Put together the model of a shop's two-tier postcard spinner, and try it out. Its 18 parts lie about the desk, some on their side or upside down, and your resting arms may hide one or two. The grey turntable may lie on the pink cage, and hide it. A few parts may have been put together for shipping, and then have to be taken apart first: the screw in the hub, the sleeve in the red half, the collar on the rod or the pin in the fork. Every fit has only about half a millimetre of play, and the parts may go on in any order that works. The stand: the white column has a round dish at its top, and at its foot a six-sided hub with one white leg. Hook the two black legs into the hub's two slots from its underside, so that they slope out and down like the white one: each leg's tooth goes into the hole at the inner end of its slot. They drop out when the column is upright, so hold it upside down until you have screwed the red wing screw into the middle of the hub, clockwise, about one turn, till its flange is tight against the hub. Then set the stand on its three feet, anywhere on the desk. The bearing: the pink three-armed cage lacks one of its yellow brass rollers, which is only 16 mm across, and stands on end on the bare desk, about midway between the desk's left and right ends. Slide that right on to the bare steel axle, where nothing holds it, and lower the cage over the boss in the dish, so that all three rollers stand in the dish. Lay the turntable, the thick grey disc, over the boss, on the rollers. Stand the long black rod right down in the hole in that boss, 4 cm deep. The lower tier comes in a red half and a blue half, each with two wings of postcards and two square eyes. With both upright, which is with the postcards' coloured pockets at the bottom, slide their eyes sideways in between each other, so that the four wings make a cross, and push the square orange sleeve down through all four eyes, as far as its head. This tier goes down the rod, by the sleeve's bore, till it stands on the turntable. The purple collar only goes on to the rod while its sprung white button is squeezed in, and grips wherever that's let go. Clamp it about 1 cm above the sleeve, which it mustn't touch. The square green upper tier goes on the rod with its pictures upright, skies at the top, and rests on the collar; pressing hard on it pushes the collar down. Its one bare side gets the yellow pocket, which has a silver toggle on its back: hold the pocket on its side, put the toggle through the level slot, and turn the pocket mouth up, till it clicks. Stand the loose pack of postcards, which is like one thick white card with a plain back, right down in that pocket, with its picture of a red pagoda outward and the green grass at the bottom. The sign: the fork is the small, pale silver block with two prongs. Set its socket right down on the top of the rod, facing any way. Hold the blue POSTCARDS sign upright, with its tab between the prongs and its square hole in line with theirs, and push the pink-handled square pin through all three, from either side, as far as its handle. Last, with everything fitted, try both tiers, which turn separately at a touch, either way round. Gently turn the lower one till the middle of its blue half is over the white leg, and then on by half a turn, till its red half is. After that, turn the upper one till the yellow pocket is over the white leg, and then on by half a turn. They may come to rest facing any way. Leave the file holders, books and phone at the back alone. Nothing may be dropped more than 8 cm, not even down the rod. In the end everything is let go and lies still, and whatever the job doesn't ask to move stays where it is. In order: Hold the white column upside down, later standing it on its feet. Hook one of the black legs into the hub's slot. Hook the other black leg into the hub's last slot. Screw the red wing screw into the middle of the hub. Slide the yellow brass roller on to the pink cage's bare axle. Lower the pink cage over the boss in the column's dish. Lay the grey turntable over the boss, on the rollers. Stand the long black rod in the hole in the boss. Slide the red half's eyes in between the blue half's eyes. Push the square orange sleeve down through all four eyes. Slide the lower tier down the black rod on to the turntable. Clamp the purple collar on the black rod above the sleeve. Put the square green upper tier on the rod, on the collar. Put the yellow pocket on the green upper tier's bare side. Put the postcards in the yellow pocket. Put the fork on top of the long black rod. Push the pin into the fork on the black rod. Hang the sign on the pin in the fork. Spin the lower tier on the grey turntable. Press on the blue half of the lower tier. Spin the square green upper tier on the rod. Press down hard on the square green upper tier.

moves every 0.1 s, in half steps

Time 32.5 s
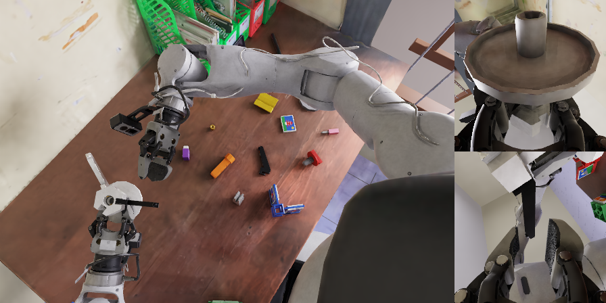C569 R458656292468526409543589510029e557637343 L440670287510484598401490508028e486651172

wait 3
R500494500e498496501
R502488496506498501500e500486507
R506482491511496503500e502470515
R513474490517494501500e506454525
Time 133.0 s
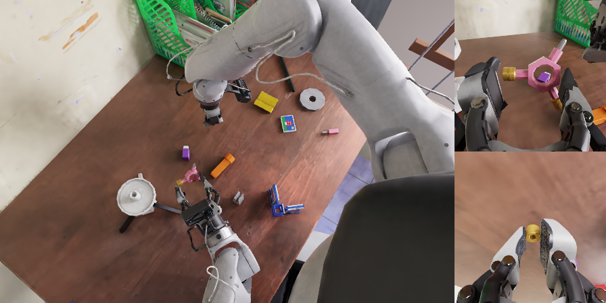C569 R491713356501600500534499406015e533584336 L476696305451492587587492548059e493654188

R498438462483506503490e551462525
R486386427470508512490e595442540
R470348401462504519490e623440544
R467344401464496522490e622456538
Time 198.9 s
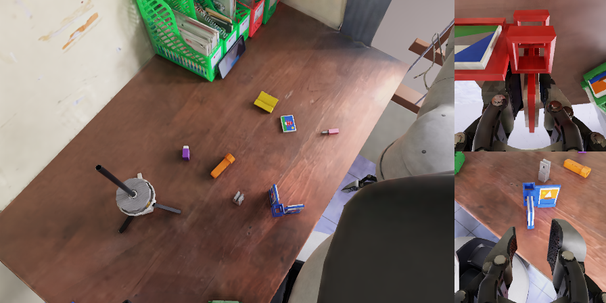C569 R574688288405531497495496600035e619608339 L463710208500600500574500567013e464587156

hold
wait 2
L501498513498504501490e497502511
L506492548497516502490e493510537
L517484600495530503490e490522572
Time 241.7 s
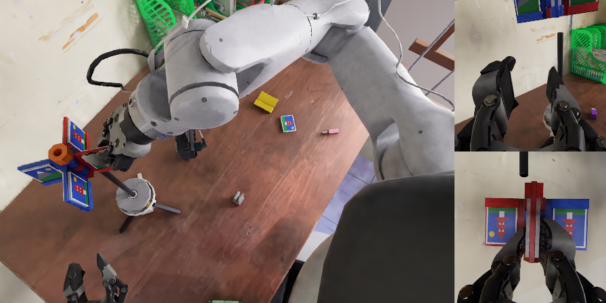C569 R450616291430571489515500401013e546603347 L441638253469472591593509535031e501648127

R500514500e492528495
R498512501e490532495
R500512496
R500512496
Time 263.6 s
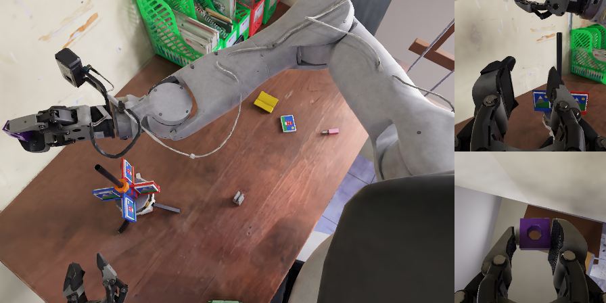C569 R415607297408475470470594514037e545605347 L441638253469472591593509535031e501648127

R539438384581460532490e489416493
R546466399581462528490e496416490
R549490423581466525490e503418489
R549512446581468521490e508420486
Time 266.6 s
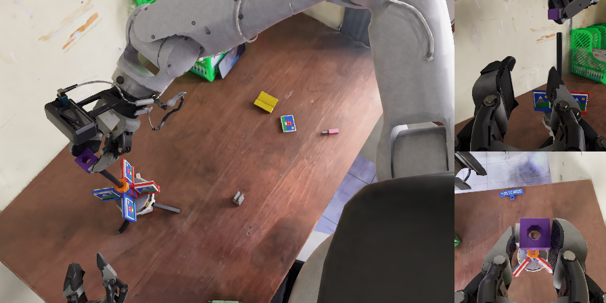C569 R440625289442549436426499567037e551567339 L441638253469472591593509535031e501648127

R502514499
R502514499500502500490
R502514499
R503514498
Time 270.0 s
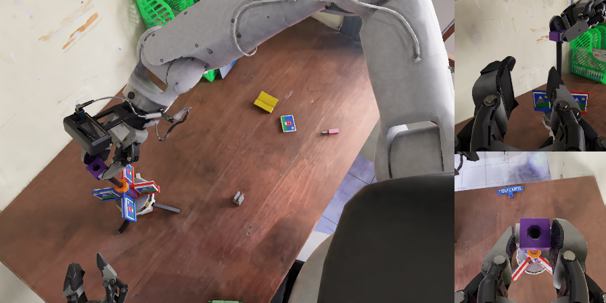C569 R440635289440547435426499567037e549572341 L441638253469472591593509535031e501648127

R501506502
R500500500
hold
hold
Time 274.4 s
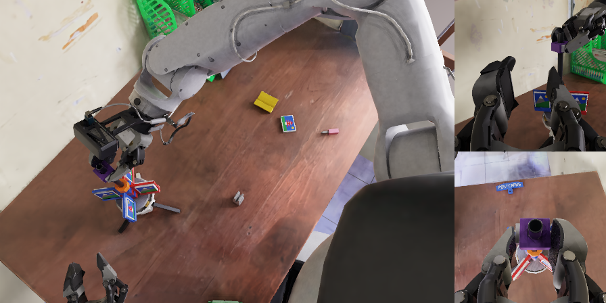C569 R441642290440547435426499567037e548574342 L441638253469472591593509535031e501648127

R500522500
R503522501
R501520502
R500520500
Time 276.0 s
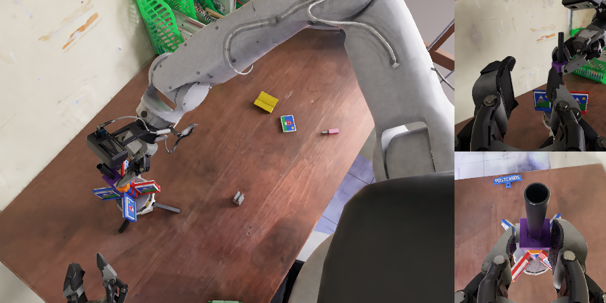C569 R441653290440547435426499567037e544580342 L441638253469472591593509535031e501648127

R500510500
R500508500
R501508497
R499510498
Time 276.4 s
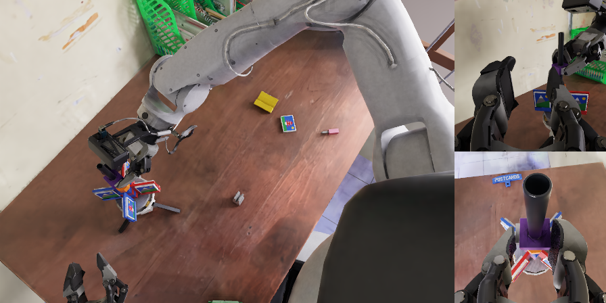C569 R441655290440547435426499567037e543580342 L441638253469472591593509535031e501648127

R500510500
R500508500
hold
hold
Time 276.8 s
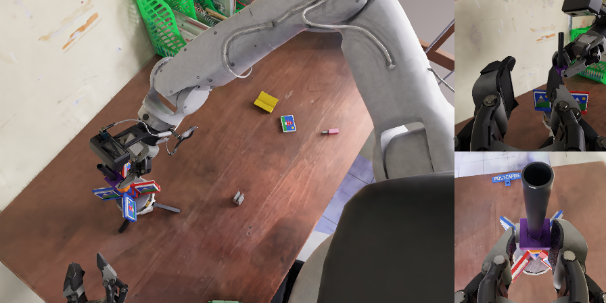C569 R441656290440547435426499567037e543581342 L441638253469472591593509535031e501648127

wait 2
R500504500
R500508500
R502510499
R502510499
R500506500
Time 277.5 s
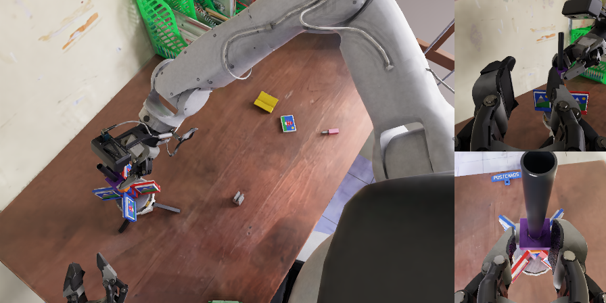C569 R441657290440547435426499567037e542582342 L441638253469472591593509535031e501648127

R500506500
R500508500
R500510500
R500508500
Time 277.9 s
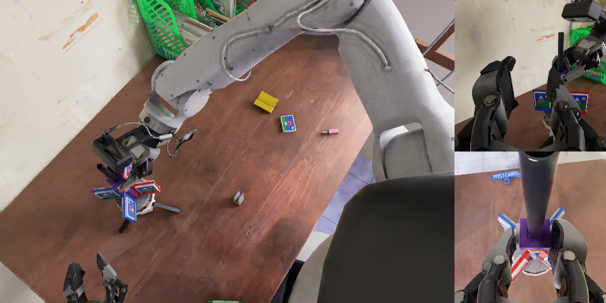C569 R441659290440547435426499567037e542582342 L441638253469472591593509535031e501648127

hold
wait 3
R500502500
R500504500
R502506499
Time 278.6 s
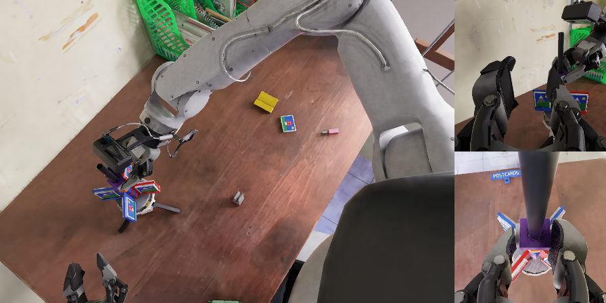C569 R441660290440547435426499567037e542583342 L441638253469472591593509535031e501648127

R502508499
R500506500
R500508500
R500510500
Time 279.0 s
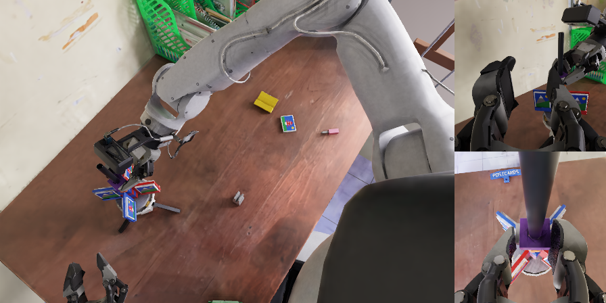C569 R441661290440547435426499567037e541583342 L441638253469472591593509535031e501648127

R500508500
hold
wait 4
R501500502
R501500502500500500520
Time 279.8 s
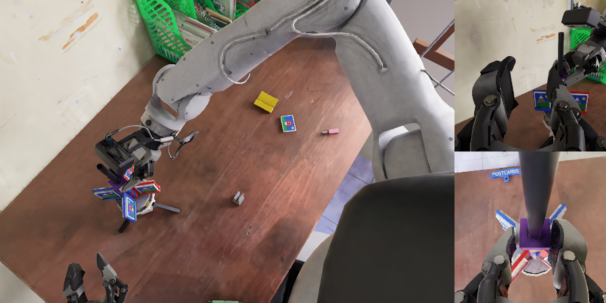C569 R441662290440547435426499567037e541584342 L441638253469472591593509535031e501648127

R500500500500500500520
R500500500500500500517
hold
hold
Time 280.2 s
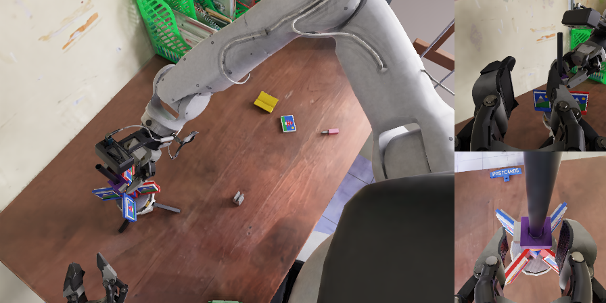C569 R441662290441547435426499567055e541584342 L441638253469472591593509535031e501648127

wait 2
R507494507
R514488515
R516484518
R512486516
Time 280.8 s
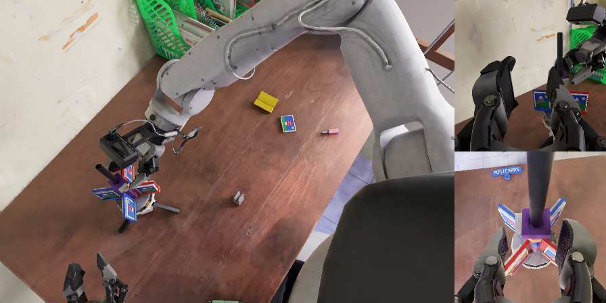C569 R443660292440547435426499567055e544583343 L441638253469472591593509535031e501648127

R511488514
R511488514
R510488513
R509488511
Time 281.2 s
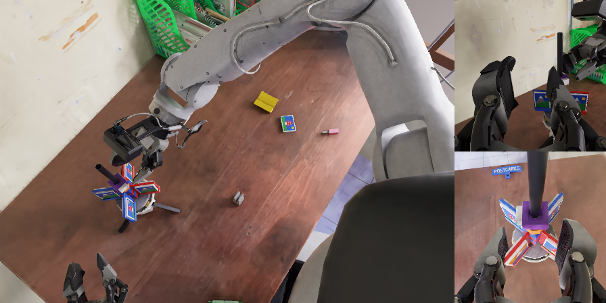C569 R446658295440547435426499567055e547582345 L441638253469472591593509535031e501648127

R508490509
R508492509
R507494507
R506494506
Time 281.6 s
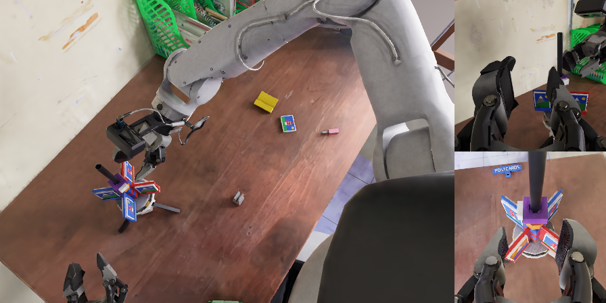C569 R447657296440547435426499567055e549582345 L441638253469472591593509535031e501648127

R504492507
R504492507
R504494507
R506494506
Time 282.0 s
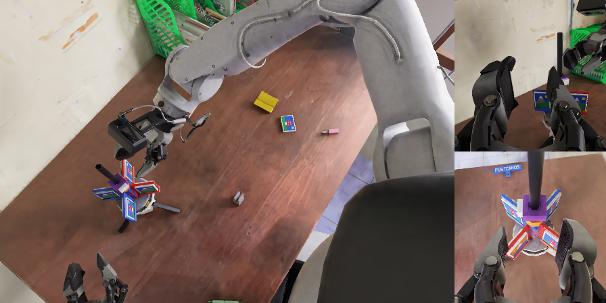C569 R448656298440547435426499567055e550581346 L441638253469472591593509535031e501648127

R506494506
R506494506
R506494506
R506494506
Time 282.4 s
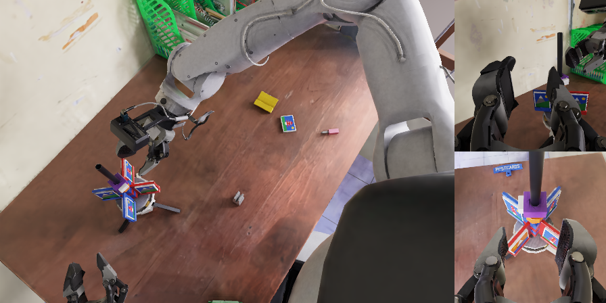C569 R449656299440547435426499567055e552581346 L441638253469472591593509535031e501648127

R504492507
R506494506
R503494505
R502496503
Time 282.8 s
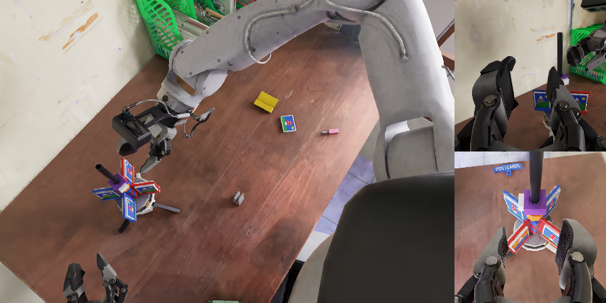C569 R450655300440547435426499567055e553581347 L441638253469472591593509535031e501648127

hold
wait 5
L506512494494500499500e506498491
L520542476485500495500e522488470
L541578452471502492500e541474444
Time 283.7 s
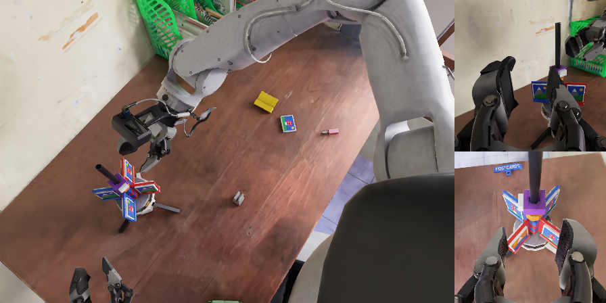C569 R450654300440547435426499567055e553581347 L444643250468480593594509534031e504646123

L562608436460506489500e553460430
L583616428455512488500e555444426
L597612429452516487500e549434430
L598596435456516489500e537432442
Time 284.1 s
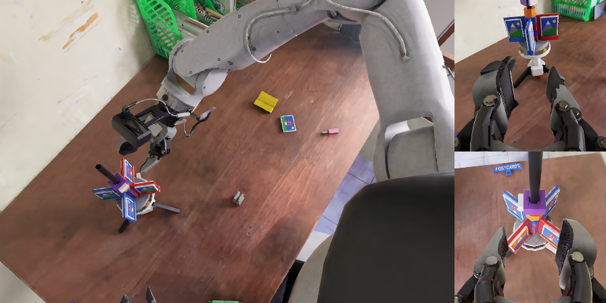C569 R450654300440547435426499567055e553581347 L460665236476512596597511523031e513636110

L590572447464516491500e525440457
L560544468477512493500e513460476
L525516487489504497500e505482490
L505504497
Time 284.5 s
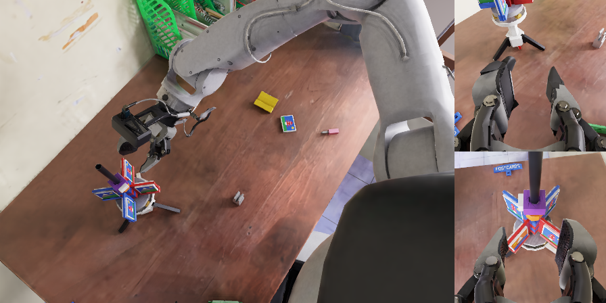C569 R450654300440547435426499567055e553581347 L470673231483526595598509515031e516629105

L501500497
hold
hold
hold
L517524494492504498500e496492498
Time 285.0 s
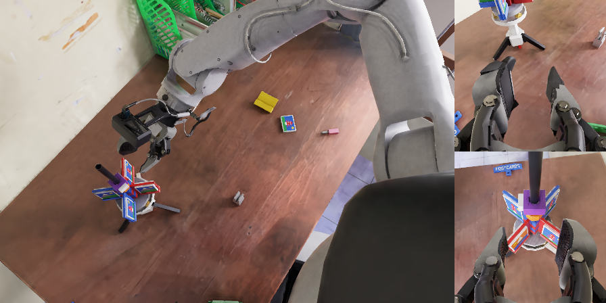C569 R450654300440547435426499567055e553581347 L471674231483527595598510515031e516627105

L561582474471510492500e489474490
L610640439446516484500e482450485
L638658404434520480500e478436483
L631634389438520484500e480438486
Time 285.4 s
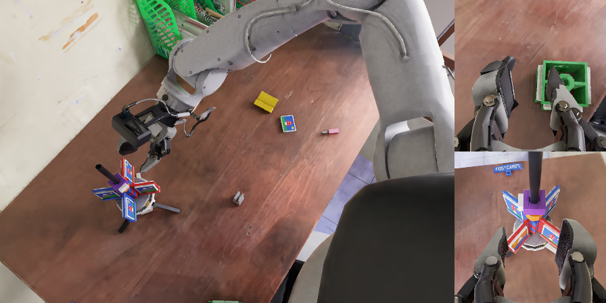C569 R450654300440547435426499567055e553581347 L492700216497561579600503502031e513619103

L589582412458512488500e488456491
L540532459482506494500e495480496
L511506491
L504502500
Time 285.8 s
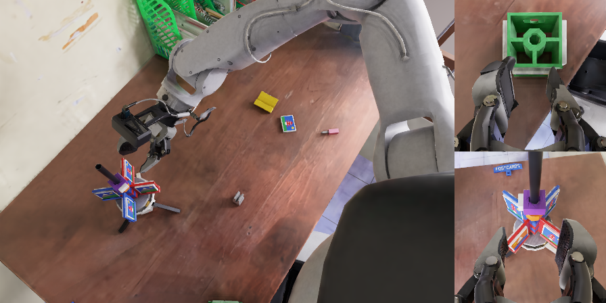C569 R450654300440547435426499567055e554581347 L500707209502571570600500497031e512615102

L503502498
L503502498
L504502500
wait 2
R509514511505500497500e503500501
R535552542519500488500e514498503
R574596586536498478500e528498507
R614630627550498467500e540498511
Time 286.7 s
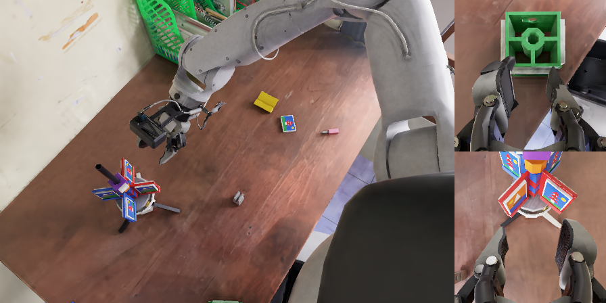C569 R461669312448566445424495565055e557580348 L500707209503571570600499497031e512615102

R649644662558498457500e550498512
R680640678562498452500e554500511
R700624684561496451500e556504510
R709600672557494451500e556506510
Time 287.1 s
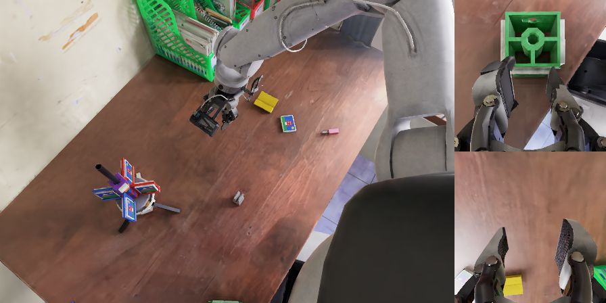C569 R498697348479596482419493559055e567581350 L500707209503571570600499497031e512615102

R699574652552494454500e552508508
R672550620541494460500e544510506
R630530585529494471500e533510503
R579516548517496482500e520506502
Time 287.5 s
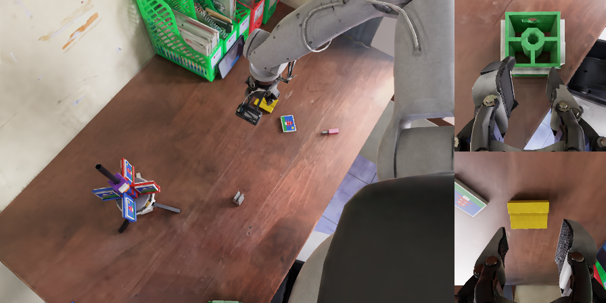C569 R530707372505599509415499553055e575582351 L500707209503571570600499497031e512615102

R529504517506500494500e510502501
R504500502
hold
hold
hold
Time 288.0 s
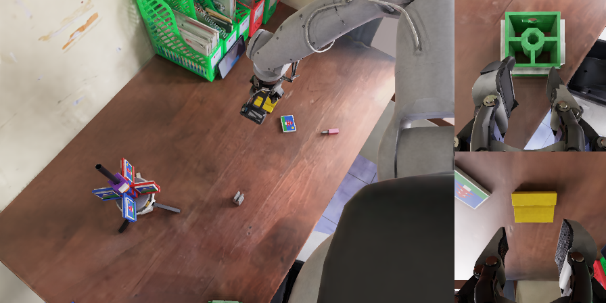C569 R533707373506599511415500553055e576583351 L500707209503571570600499497031e512615102

R498512501500500500534 L500500500500500500540
R499524503500500500534 L499502503500500500540
R504526502500500500523 L499502503500500500540
R504528502499502498506 L499502503500500500540
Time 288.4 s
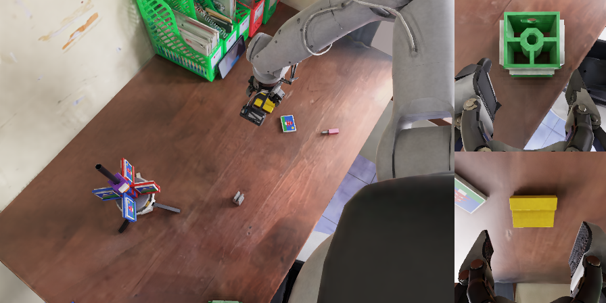C569 R533711373506599511415499553089e575585352 L500707209503571570600499497082e512616102

R502530503 L499502503500500500540
R501526502 L498500504500500500531
R504526502 L498500504501500502515
R500530504 L498500504501500502505
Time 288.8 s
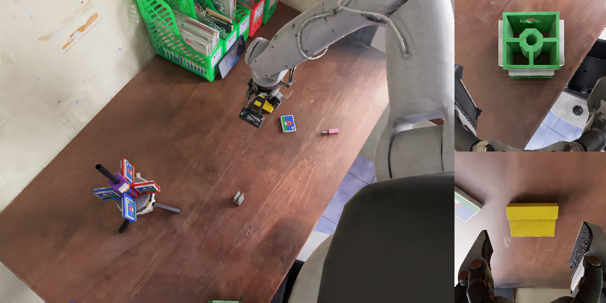C569 R532716374506599510416500554089e572589352 L500708209503571570600499497119e512616102

R502528503 L498502504
R504526502 L498502504
R502528503 L498500504
R504528502 L498500504
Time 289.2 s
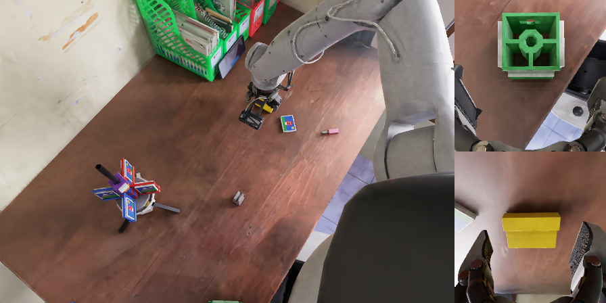C569 R533721375506599510416500554089e569592353 L500708210503571570600499497119e513617102

R504524502 L498500504
R503518501 L498502504
R501512502 L497510511
R500508500 L498516520
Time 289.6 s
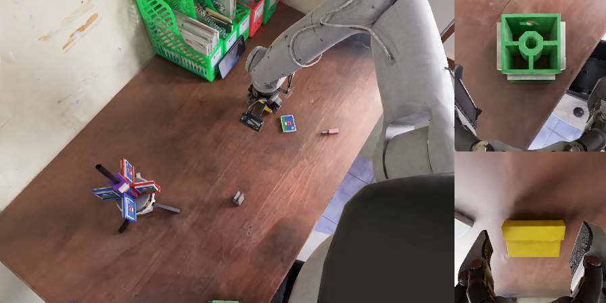C569 R533724375507599510416500554089e568594353 L501710211503571570600499497119e513620103

R498504501 L497518523
L497518523
L497518523
L499518522
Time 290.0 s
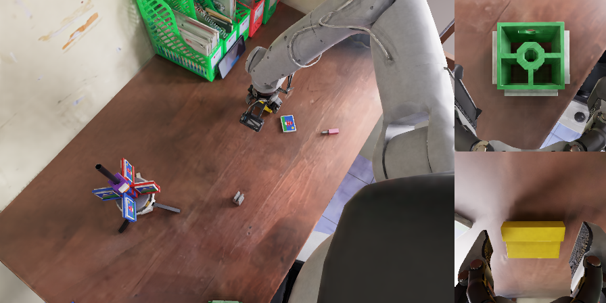C569 R533725375507599510416500554089e567594353 L501714215503571570600499497119e515628105

L499518522
L497518523
L497518523
L497514518
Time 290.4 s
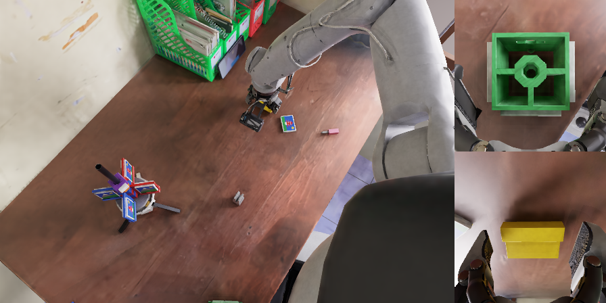C569 R533725375507599510416500554089e567594353 L501718219503571570600499497119e516634108

L499512514
L496506509
L497504507
R500500500501500502460 L498500504500502500460
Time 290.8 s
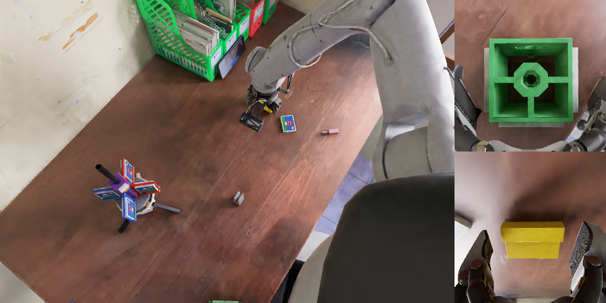C569 R533725375506599511416500554083e567594353 L501719221503571570600499497114e517636109

R500500500501500502460 L498500501500502500460
R502500499500500500460 L496498500501500502460
R502500499500500500460 L496500500500498500460
R502500499500500500460 L496500500500498500460
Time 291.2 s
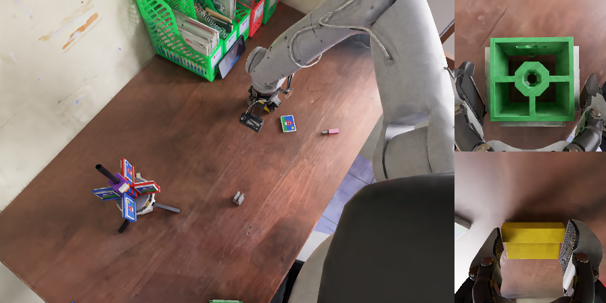C569 R533725375506599511416499554066e568594353 L501719221503571570600499496103e516636109

R500500500500500500460 L498500501500500500460
R501452502 L498452501
R501404502 L498404501
R488428500 L497424502
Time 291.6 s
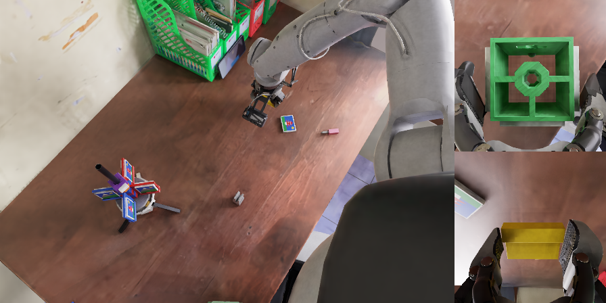C569 R534715375507599511416501554066e573589352 L501709221503571570600499496103e515631107

R484472501 L500474500
hold
hold
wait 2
L491498515504498502490e499510506
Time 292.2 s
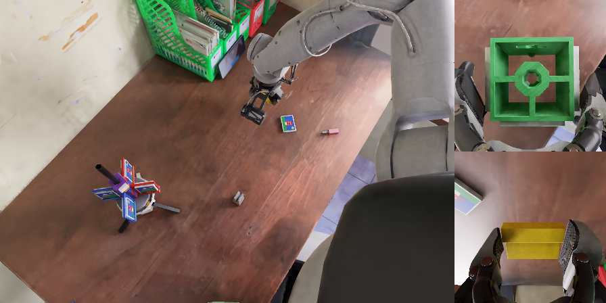C569 R533713375506599511416499554066e575588352 L500707221503571570600499496103e514631107

L472494554511498510490e491540524
L454484605519500519490e479572553
L450468644525504525490e463586577
L458454657525508529490e451580591
